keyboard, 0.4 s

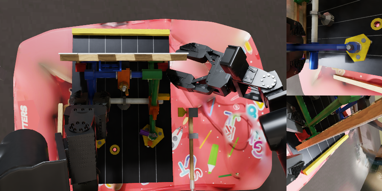R 142 775 198, -75 55 37, 45 1 89, 45. L -65 730 101, -1 86 50, -100 0 -2, 14. Camera 858, 8 99 14, 100 -8 0

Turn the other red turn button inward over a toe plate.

R> d1 r2 s1 x1 L> x14
